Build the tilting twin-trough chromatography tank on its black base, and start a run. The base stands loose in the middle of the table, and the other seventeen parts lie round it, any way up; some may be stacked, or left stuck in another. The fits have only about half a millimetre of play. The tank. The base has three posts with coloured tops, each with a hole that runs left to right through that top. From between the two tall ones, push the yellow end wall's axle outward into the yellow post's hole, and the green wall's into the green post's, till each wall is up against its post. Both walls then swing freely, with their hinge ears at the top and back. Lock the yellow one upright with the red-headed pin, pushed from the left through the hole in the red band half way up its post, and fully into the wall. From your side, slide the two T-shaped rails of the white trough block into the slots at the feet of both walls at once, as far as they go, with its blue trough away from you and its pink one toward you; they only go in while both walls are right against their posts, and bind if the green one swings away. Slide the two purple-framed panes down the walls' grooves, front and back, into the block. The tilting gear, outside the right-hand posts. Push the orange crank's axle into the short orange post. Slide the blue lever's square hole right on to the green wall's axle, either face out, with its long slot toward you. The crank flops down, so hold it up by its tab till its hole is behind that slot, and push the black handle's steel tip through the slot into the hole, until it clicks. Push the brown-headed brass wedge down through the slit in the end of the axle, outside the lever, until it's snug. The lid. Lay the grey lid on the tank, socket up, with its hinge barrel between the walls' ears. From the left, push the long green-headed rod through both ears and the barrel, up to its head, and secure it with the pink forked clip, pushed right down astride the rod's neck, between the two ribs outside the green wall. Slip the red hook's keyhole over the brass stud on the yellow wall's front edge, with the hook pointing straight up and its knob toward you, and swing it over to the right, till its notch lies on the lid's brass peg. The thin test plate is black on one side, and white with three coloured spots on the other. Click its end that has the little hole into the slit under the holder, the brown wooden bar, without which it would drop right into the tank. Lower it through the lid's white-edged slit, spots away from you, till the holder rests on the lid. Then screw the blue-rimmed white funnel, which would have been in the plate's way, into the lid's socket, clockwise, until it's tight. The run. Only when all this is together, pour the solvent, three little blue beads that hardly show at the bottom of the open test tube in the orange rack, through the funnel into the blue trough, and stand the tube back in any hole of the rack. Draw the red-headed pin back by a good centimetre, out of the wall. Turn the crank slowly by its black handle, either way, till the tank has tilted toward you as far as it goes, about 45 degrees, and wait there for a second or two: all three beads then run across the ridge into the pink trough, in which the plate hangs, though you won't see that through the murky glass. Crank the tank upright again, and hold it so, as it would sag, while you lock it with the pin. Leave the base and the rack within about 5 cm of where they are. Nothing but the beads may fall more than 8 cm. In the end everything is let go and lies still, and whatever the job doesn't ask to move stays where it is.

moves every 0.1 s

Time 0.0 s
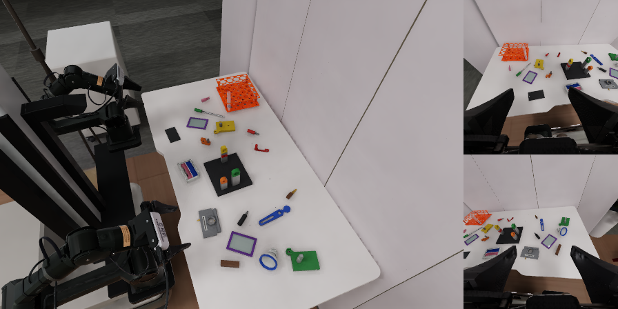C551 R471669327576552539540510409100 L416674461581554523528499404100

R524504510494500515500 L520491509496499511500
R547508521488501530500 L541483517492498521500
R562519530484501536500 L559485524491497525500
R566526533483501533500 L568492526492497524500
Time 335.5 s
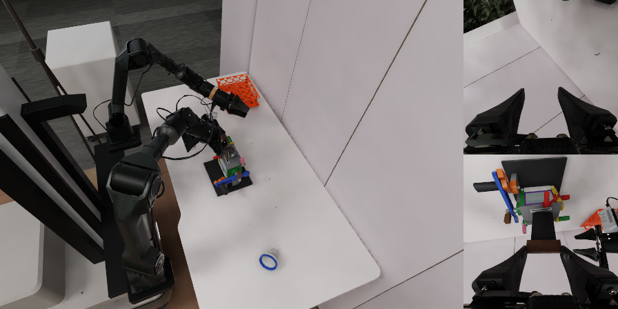C551 R495684412555576535462485591061 L517693456584531455496585552060

L471517422517547488500
L477513446510533492500
L485508469504519496500
L494504487500507499500
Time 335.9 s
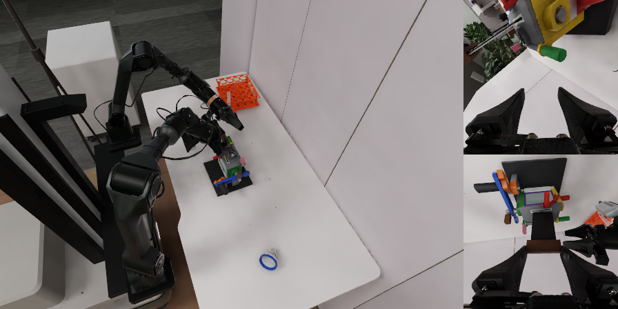C551 R495684412554576535462485591061 L511696441568532434522577560060

L497502492498503500500
L498502493498503500500
L498502493498503500500
L498502494
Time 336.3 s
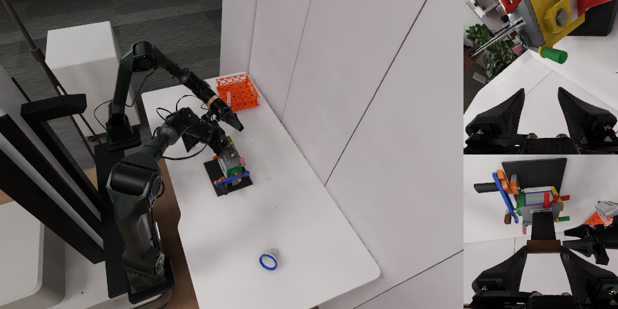C551 R495684412554576535462485591061 L511696440567531433523577559060

L499501496
L499501498
hold
hold
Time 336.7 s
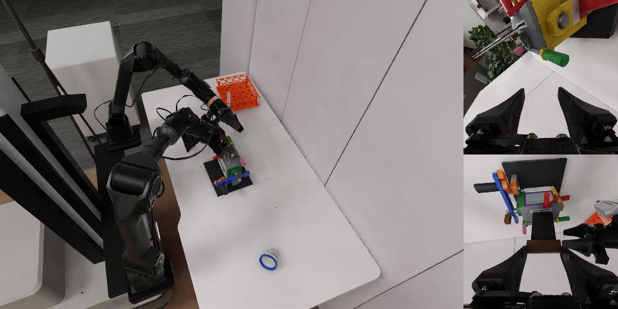C551 R495684412554576535462485591061 L511697439566531432524578558060

hold
R499501502
R499502502
R500503502
R500504501
R501506501
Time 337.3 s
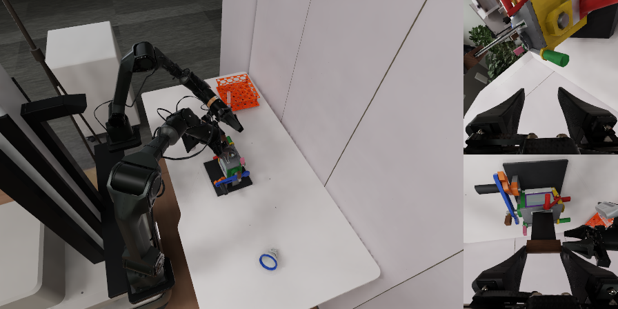C551 R495686412554577534462486592061 L511697439566531432524578558060

R501507502
R502504503
R501502503
R501500503
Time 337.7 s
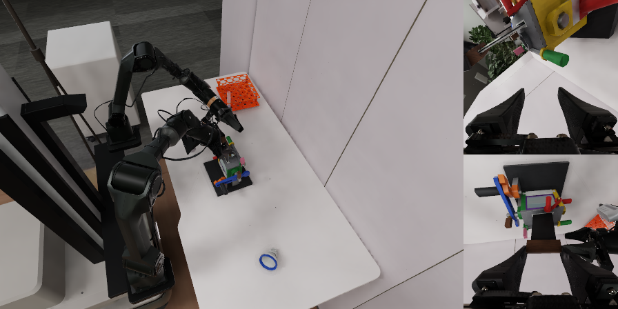C551 R495687411554577534462486592061 L511697439566531432524578558060

R501499503
R501499503
R501499503
R501499503
R501499502
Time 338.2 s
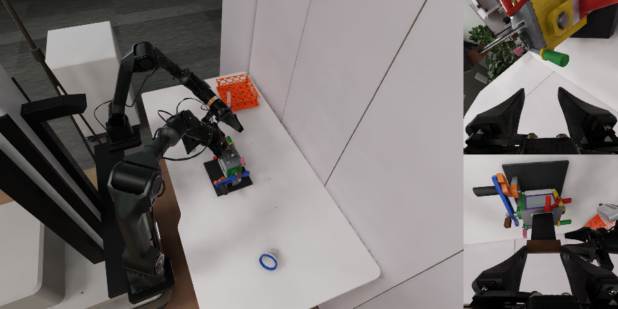C551 R495687412554577535462485591061 L511697439566531432524578558060

R500499502
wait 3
R501499498
R501498496
R500499498498499499490
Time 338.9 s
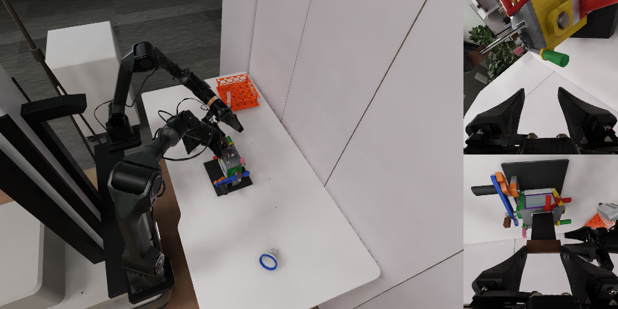C551 R495687412554576535462485591061 L511697439566531432524578558060

R498500501495499498490
R497499504492500497490
R498499503492500497490
R496500504492500497490
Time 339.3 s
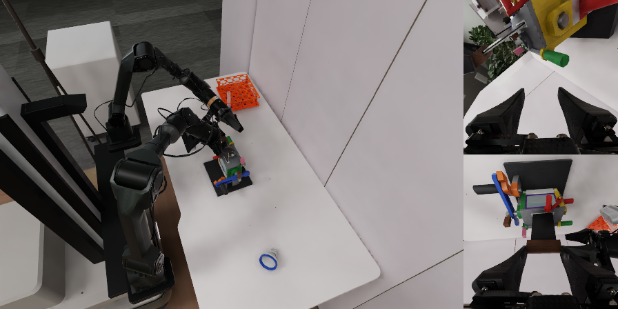C551 R495688413556577531462491592061 L511697439566531432524578558060

R496501503492500496490
R497500502493500497490
R498502501495500498490
R498503501
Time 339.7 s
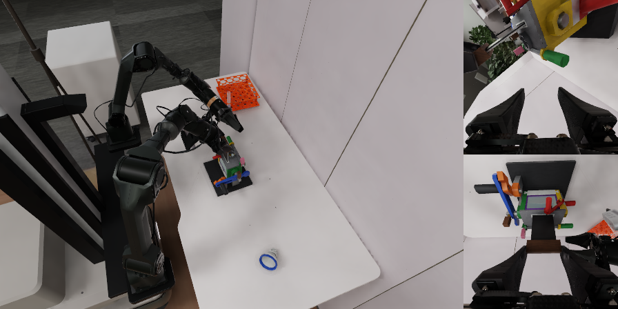C551 R494690414558577527462497592061 L511697439566531432524578558060

R498502500
hold
R499498499
R499498499
R499498499
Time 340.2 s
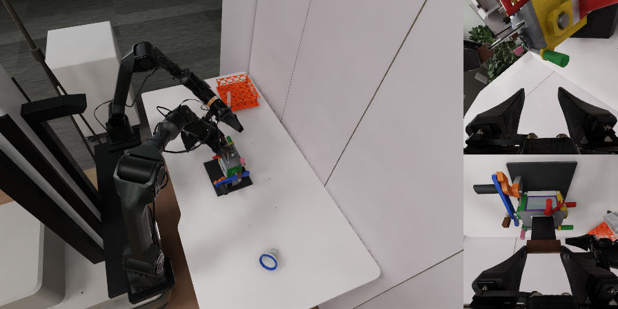C551 R494690415558577526461498592061 L511697439566531432524578558060

R499498499
R499498500
hold
hold
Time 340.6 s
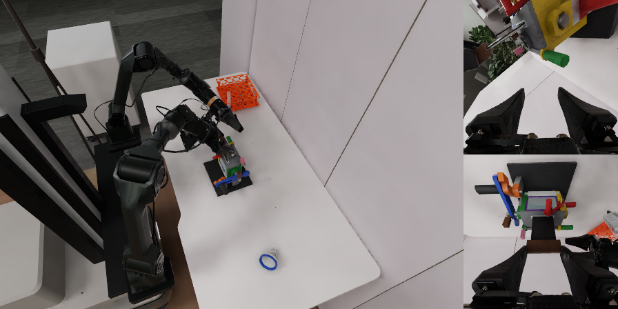C551 R494690415558577526462498592061 L511697439566531432524578558060

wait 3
R500503500
R500506500
R501508499
R501511498
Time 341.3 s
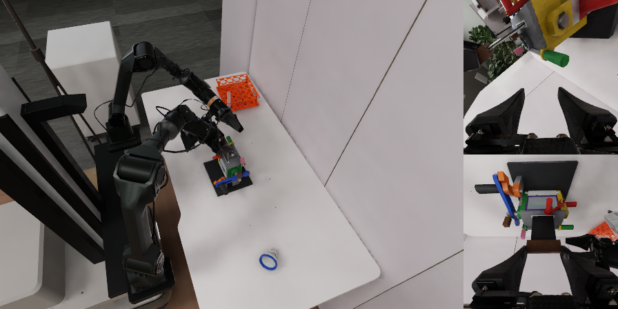C551 R494690415558577525462499592061 L511697439566531432524578558060

R500514499
R501514499
R501514499
R501514499
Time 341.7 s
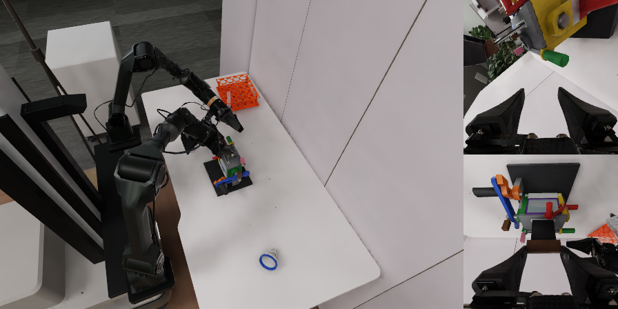C551 R494693414559577525462499592061 L511697439566531432524578558060

R501514499
R502514498500501500490
R502514498
R502512498
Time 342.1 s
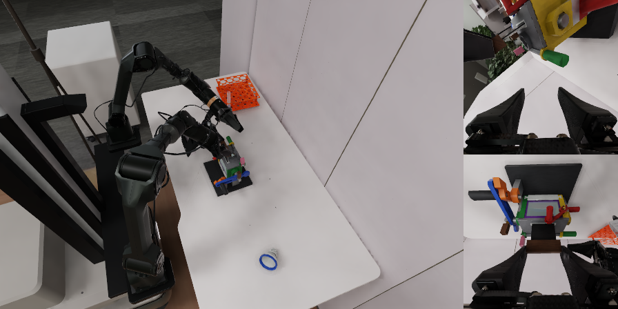C551 R494696414559577525462499592061 L511697439566531432524578558060

R501512498
R501513498
R501514498
R501515498
